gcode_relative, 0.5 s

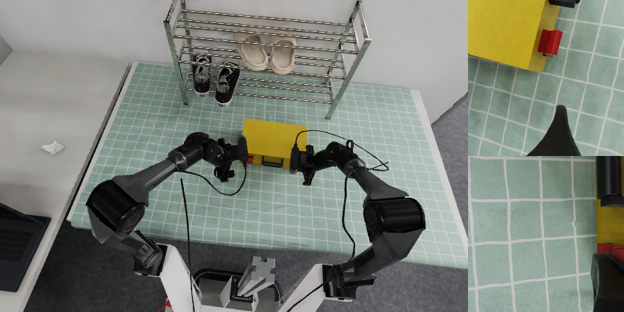R 342 -157 72, 21 35 -91, 98 -4 21, 0. L 298 78 129, 28 -31 -91, -95 -20 -22, 60. Camera -117 40 910, 50 3 -87, 11 -99 3

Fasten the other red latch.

T1 G91 G1 X-32.1 Y-50.1 Z42.4 A-0.1 B-0.9 C-12.0 S59.9
T2 G91 G1 X0.0 Y0.0 Z0.0 A0.0 B0.0 C0.0 S60.3
